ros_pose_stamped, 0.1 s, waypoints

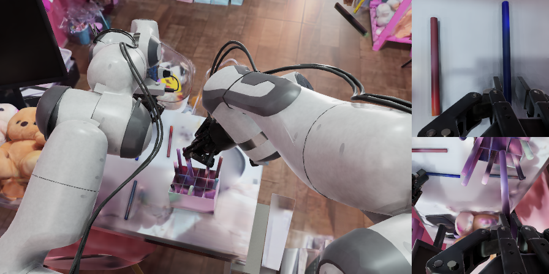R 415 100 236, -4 66 -75, -99 -14 -8, 9. L 622 317 17, -50 -6 -86, -12 99 0, 24. Camera -89 -66 969, 60 15 -79, 24 -97 0
right_pose: {position: {x: 0.4150, y: 0.0998, z: 0.2360}, orientation: {x: -0.716, y: 0.603, z: 0.241, w: 0.256}}
right_gripper: {position: 0.0090}
left_pose: {position: {x: 0.6219, y: 0.3170, z: 0.0169}, orientation: {x: 0.056, y: -0.963, z: 0.016, w: 0.262}}
left_gripper: {position: 0.0237}

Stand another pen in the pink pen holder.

right_pose: {position: {x: 0.4199, y: 0.1054, z: 0.2093}, orientation: {x: -0.730, y: 0.585, z: 0.250, w: 0.249}}
right_gripper: {position: 0.0000}
left_pose: {position: {x: 0.6263, y: 0.3196, z: 0.0106}, orientation: {x: 0.052, y: -0.966, z: 0.015, w: 0.251}}
left_gripper: {position: 0.0227}
